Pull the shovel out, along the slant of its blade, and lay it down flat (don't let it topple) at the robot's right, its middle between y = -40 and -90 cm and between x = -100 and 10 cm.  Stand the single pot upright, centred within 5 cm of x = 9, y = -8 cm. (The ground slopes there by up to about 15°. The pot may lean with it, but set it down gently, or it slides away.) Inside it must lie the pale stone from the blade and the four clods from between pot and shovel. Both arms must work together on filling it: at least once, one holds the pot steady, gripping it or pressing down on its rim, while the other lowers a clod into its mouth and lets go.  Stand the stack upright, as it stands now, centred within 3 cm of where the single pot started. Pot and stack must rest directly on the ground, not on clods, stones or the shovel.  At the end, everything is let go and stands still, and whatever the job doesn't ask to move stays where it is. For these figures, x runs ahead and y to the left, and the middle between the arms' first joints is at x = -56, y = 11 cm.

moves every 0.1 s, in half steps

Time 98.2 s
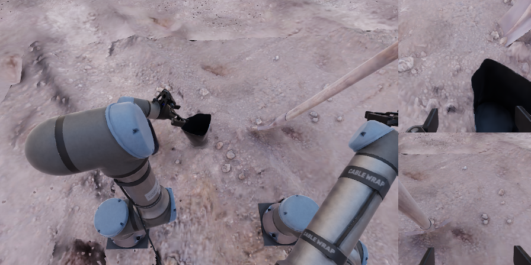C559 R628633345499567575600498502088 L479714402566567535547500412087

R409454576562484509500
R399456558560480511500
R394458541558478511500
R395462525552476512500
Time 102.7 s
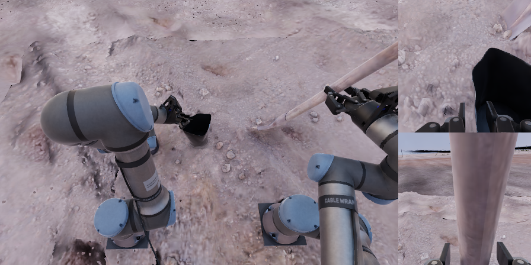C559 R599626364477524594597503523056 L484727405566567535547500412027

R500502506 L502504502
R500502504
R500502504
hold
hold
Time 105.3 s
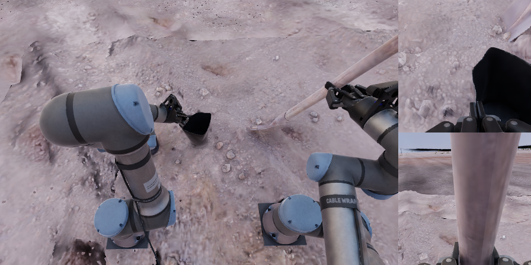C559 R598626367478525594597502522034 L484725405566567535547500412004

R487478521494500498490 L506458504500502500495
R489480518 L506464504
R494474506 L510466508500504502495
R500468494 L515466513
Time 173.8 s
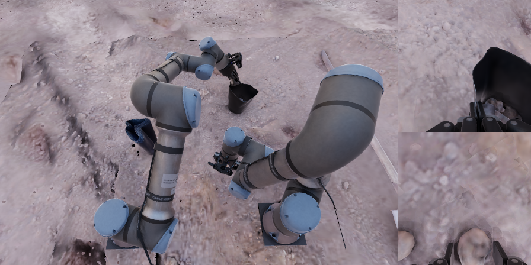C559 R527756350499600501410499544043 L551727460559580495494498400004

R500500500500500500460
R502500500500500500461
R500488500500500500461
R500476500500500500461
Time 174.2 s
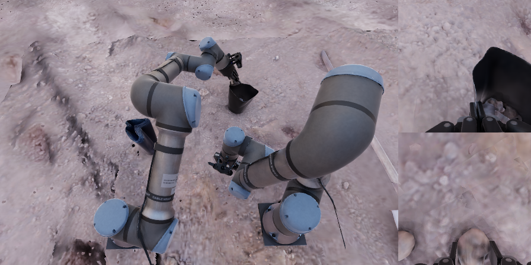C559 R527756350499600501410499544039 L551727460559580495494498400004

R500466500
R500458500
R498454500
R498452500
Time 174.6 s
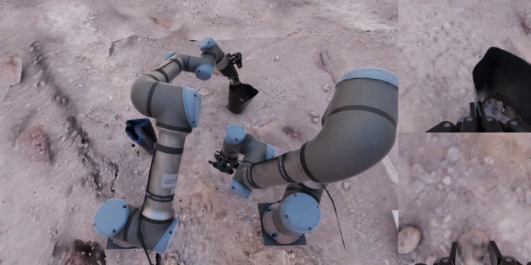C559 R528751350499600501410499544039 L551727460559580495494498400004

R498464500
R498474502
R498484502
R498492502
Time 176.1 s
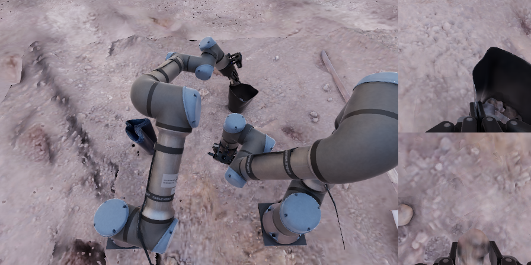C559 R525744358496600500407497537039 L551727460559580495494498400004

R486450634499468512490
R495444654501466514490
R508438669503462516490
R524432683507462516490
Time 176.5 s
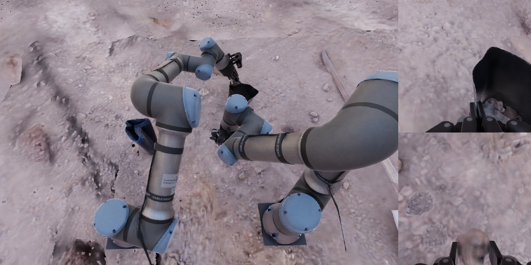C559 R524737376491600499403491524039 L551727460559580495494498400004

R543428692509460516490
R561424697513460517490
R577422698515460517490
R593422692517460515490
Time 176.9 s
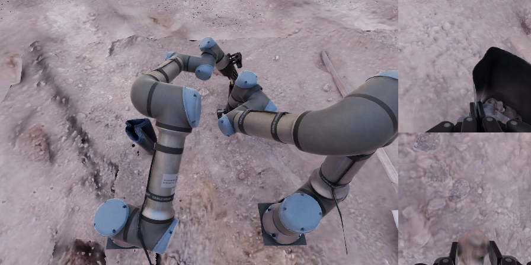C559 R530728399484599502402483507039 L551727460559580495494498400004

R606424683517462513490
R613428669518464511490
R615432651518466509490
R612438633518470507490
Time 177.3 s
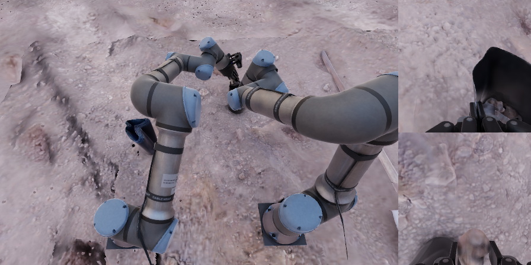C559 R543719420478597506403479490039 L551727460559580495494498400004

R603446611516474505490
R588456588514480505490
R567470561510486502490
R544482538506492502490
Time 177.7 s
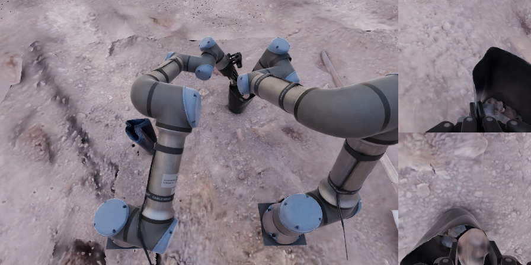C559 R554714432476596510405478480039 L551727460559580495494498400004

R525490521
R512496511
R506500504
hold
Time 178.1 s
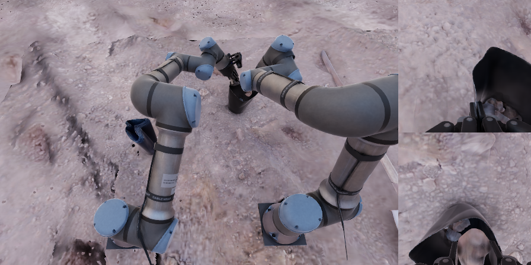C559 R556713434475596511405478479039 L551727460559580495494498400004

hold
hold
R495528520
R487586557
R480646593
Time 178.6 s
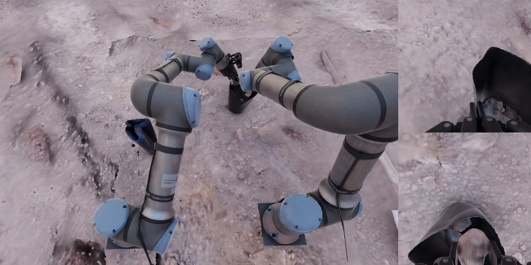C559 R556716436475596510405478479039 L551727460559580495494498400004

R480662599
R485632577
R490590550
R495550526
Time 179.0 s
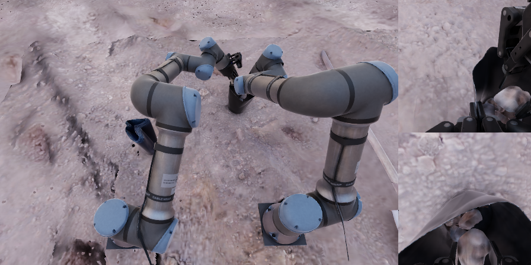C559 R554733446475596510405478479039 L551727460559580495494498400004

R497526514
R498510506
hold
R500492496
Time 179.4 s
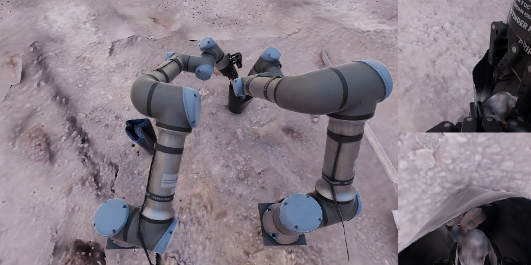C559 R553736448475596511405478479039 L551727460559580495494498400004

R500490496
R500488494
R500488494
R500488494
R500488494
R500488494
R500490494
R500492494
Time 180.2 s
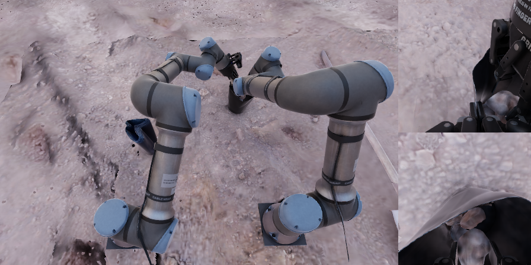C559 R553735448475596511405478479039 L551727460559580495494498400004

R500496496
hold
hold
hold
hold
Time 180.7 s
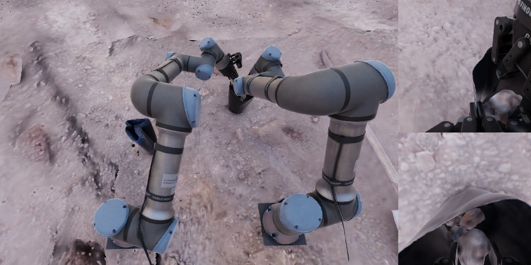C559 R553735447475596511405478479039 L551727460559580495494498400004

R500502502500500500514
R500502502500500500511
R500502502500500500511
R500500502500500500511
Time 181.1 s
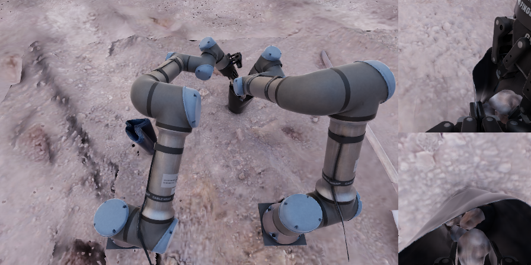C559 R553735447475596511405478479045 L551727460559580495494498400004

R500500502500500500511
hold
hold
hold
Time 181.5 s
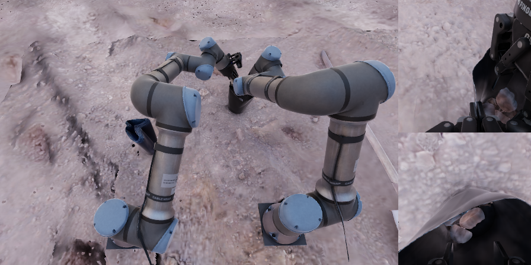C559 R553735447475596511405478479049 L552727460559580495494498400004

hold
R505474486
R518416455
R530360419
R534348407
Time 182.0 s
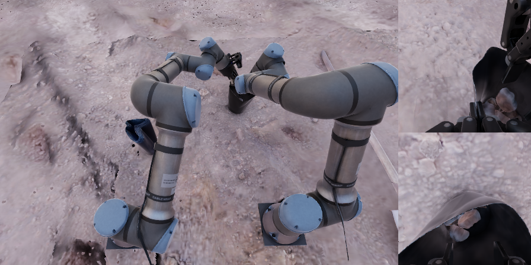C559 R555727443475596510405478479049 L552727460559580495494498400004

R529380423
R520422447
R513458469
R507480484
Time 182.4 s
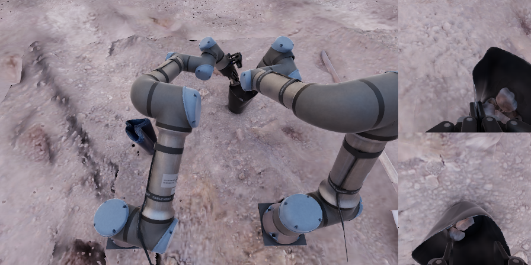C559 R557715436475596511405478479049 L552727460559580495494498400004

R504490490
R502496496
hold
hold
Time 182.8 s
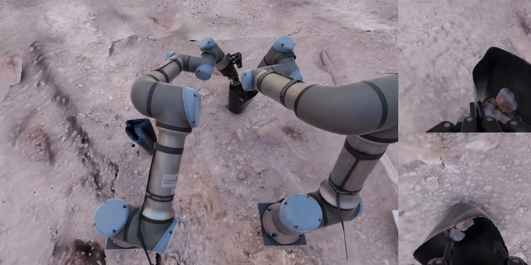C559 R558714435475596511405478479049 L552727460559580495494498400004

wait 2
R492504492
R468512463496496498500
R434522419494494496500
R400534363490490492500
R376548308487488487500
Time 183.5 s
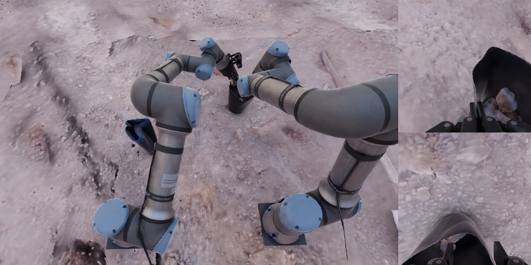C559 R551716426476597508405479477049 L552727460559580495494498400004

R371562256485486481500
R401552299489488485500
R416560270489486481500
R439570249491484480500
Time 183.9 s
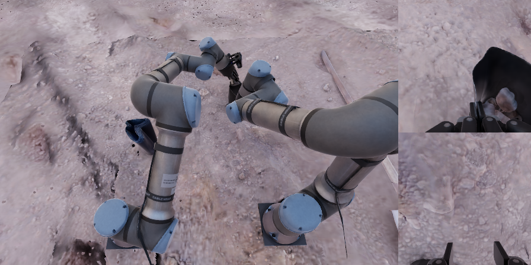C559 R537723400483598501405484473049 L552727460559580495494498400004

R459558298493488484500
R480568277495486480500
R506576270497486478500
R533586261497484476500
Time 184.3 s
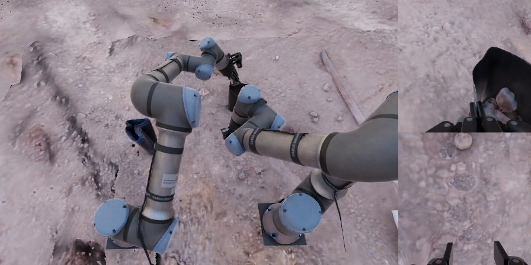C559 R534732372491600497406491468049 L552727460559580495494498400004

R534568315499486482500
R552568330501486482500
R562564357503488484500
R564560375503488484500
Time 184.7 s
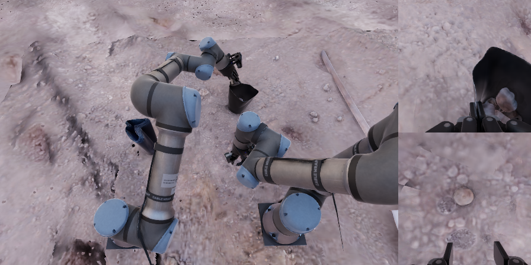C559 R539740350499600496407498462049 L552727460559580495494498400004

R556550404505492488500
R539534438502494492500
R524520465502496496500
R513510483
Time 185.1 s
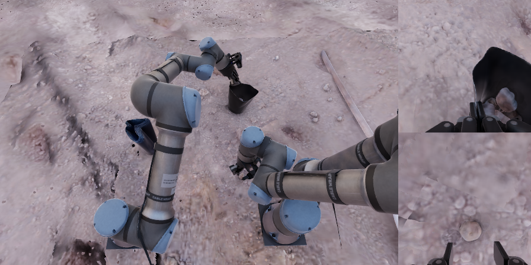C559 R545745340503600498409502460049 L552727460559580495494498400004

R506504492
hold
hold
hold
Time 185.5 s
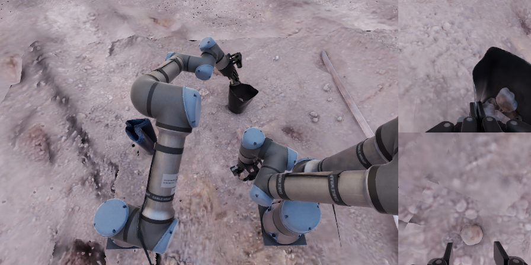C559 R545745340504600498409502459049 L552727460559580495494498400004

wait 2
R498508502
R496524502
R498546502
R500562500
R504568498
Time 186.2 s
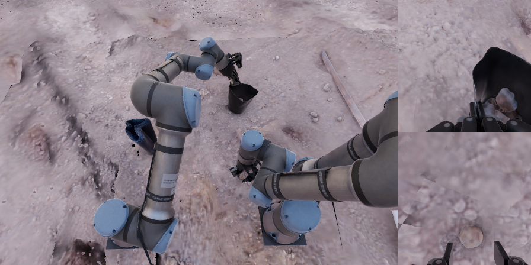C559 R545750340503600498409502459049 L552727460559580495494498400004

R504560496
R504544496
R504526498
R502514498
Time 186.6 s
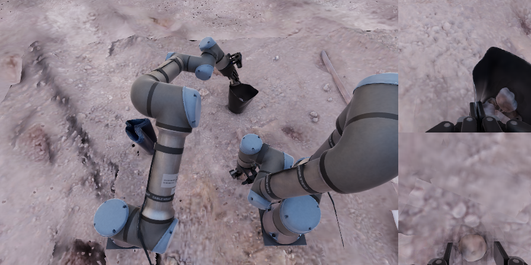C559 R545755340503600498409502459049 L552727460559580495494498400004

R502508500
R502504500
hold
hold
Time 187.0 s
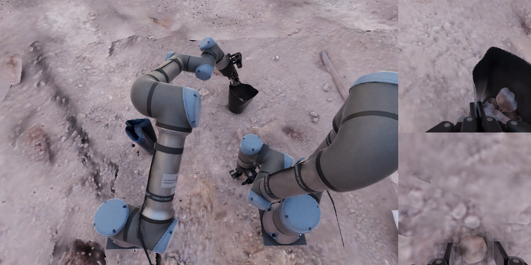C559 R545756340503600498409502459049 L552727460559580495494498400004

R502500500500500500460
R502500500500500500460
R500500500500500500460
hold
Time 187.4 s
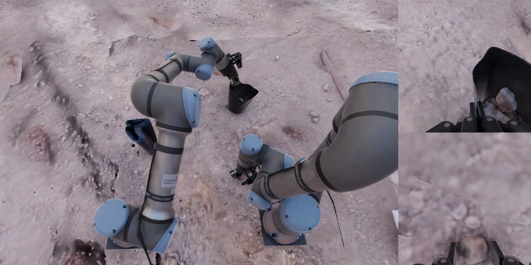C559 R546756340504600498409502459037 L552727460559580495494498400004

R500498500500500500460
R500498500500500500469
R500488500500500500469
R500476500500500500469
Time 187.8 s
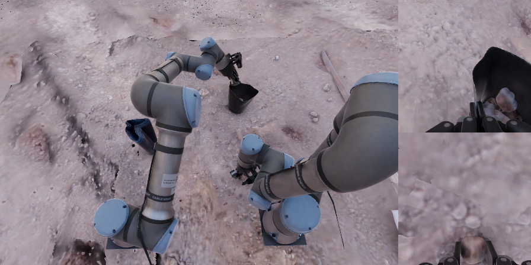C559 R546756339504600498409502459031 L552727460559580495494498400004

R500466500
R498458502
R498454502
R498454502
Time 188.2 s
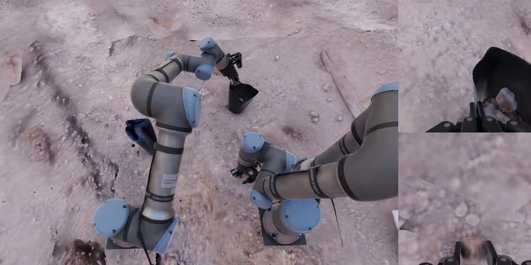C559 R546751339504600498409502459031 L552727460559580495494498400004

R498464500
R498474500
R498484500
R498492500
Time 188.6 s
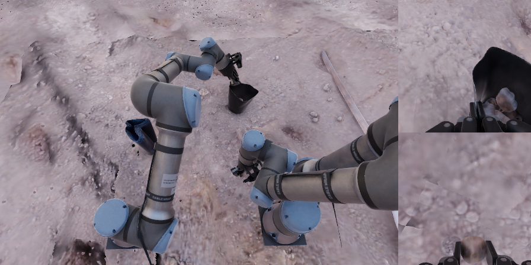C559 R546748339504600498409502459031 L552727460559580495494498400004

R498496502
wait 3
R494494508498502502490
R479484527498504504490
R461470556498506508490
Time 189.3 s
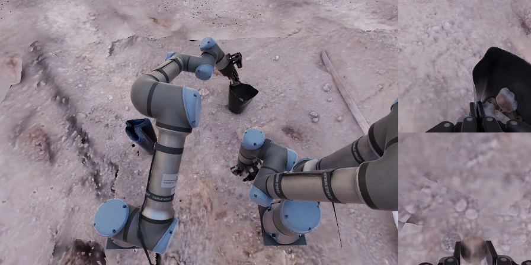C559 R545747341503600498409502460031 L552727460559580495494498400004

R442452597497510512490
R429434645497512516490
R429418695499516520490
R443406744501518524490
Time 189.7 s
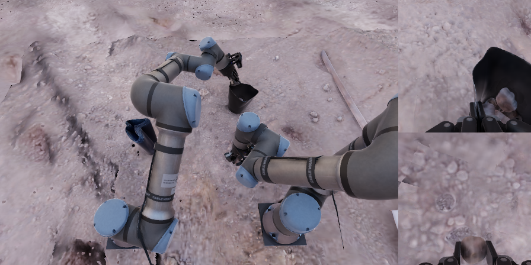C559 R537740356496600497407496464031 L552727460559580495494498400004

R463426701501514520490
R490422730503514522490
R523418753507516522490
R527434703505512516490
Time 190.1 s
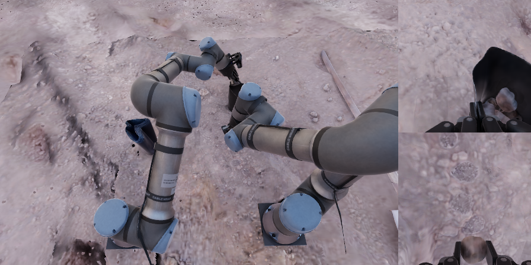C559 R534730384487599499405487470031 L552727460559580495494498400004

R556430729509514518490
R586428736511514519490
R576444688509510514490
R597442693511512515490
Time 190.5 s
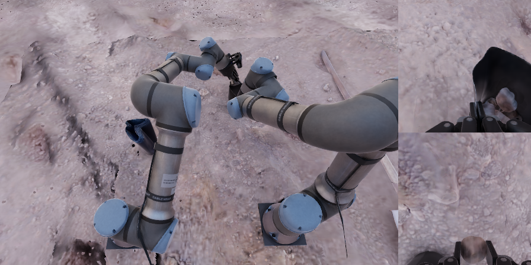C559 R541722411480598503405481475031 L552727460559580495494498400004

R608446681511510513490
R613450665512510511490
R598460633510508508490
R570474589508506504490
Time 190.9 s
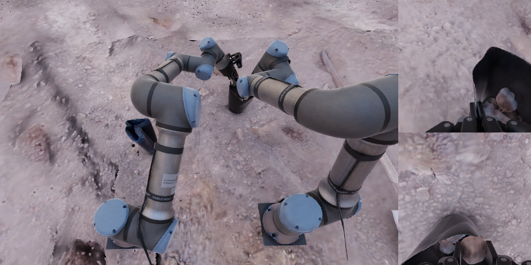C559 R554716430476597509405478477031 L552727460559580495494498400004

R542484552504504502490
R521492525
R509496512
R504498504
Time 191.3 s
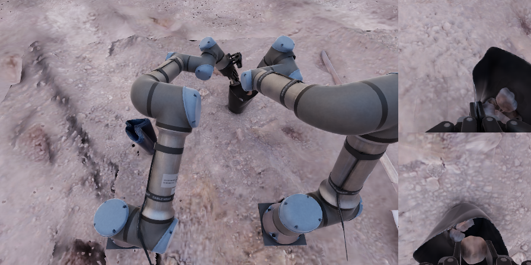C559 R558714435475596511405478478031 L552727460559580495494498400004

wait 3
R493524516
R482574551
R470628583
R468642589
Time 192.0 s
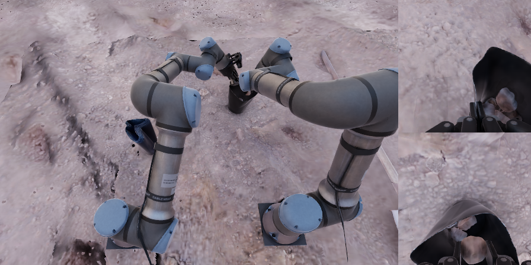C559 R556721440475596510405478479031 L552727460559580495494498400004

R473616571
R482578545
R489544524
R493522512
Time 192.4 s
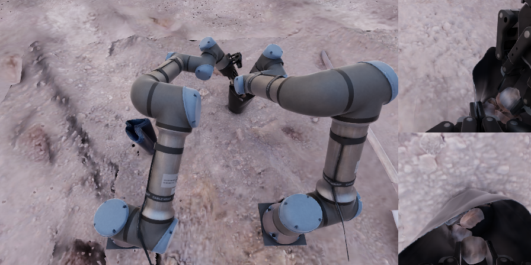C559 R554733447475596510405478479031 L552727460559580495494498400004

R496510506
R498504504
hold
hold
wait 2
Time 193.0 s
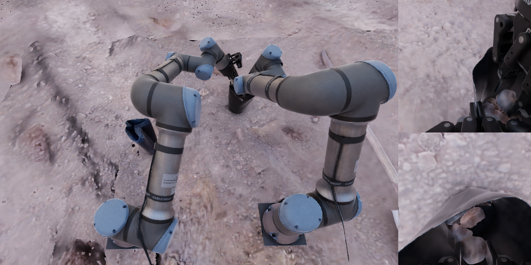C559 R554733447475596510405478479031 L552727460559580495494498400004

R498500498500500500514
R498500498500500500511
R500500498500500500511
R500500498500500500511
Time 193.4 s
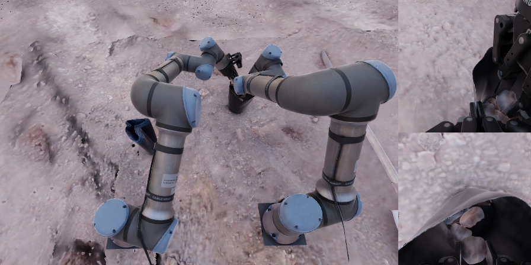C559 R554733448475596510405478478037 L552727460559580495494498400004

R500500498500500500511
hold
hold
hold
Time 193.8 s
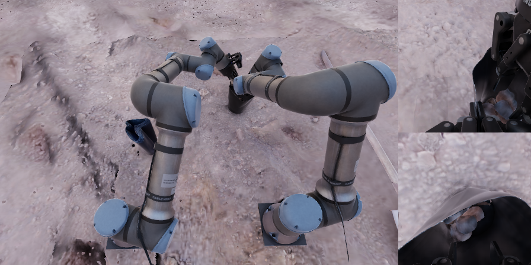C559 R554733447475596511405478478042 L552727460559580495494498400004

hold
R514478497
R544424490
R585358476
R620300457
R602326463
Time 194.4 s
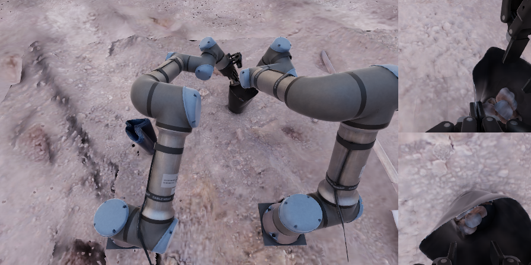C559 R562720445475596510405478478042 L552727460559580495494498400004

R606322449
R586354450
R564394461
R541430474
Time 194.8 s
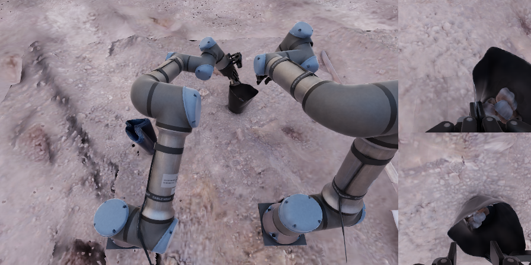C559 R572702439475596510405478478042 L552727460559580495494498400004

R523460487
R512480495
R506490500
hold
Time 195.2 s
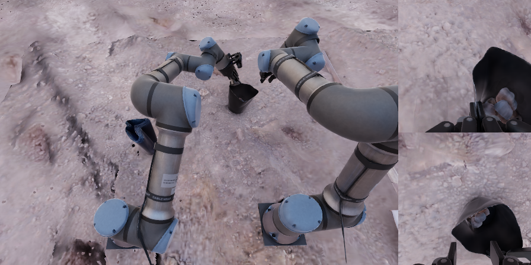C559 R575698438475596510405478478042 L552727460559580495494498400004

hold
R498504504
R496504504
R496504504
R496504504
R496504504
R496504504
R498506502
R498504502
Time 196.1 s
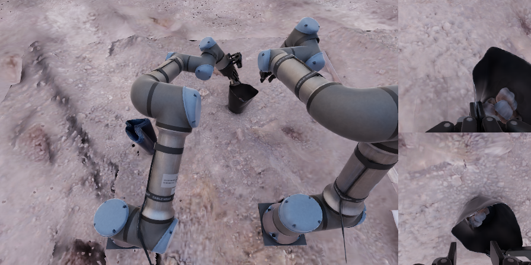C559 R575698438475596511405478479042 L552727460559580495494498400004

hold
hold
hold
hold
L500500500500500500523
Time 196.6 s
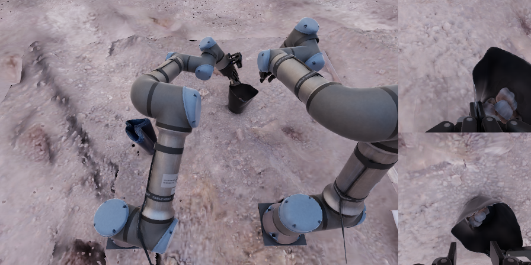C559 R574698438475596511405478479042 L552727460559580495494498400004

L500498500500500500523
L498488500500500500523
L498476502500500500523
L498464502500500500514
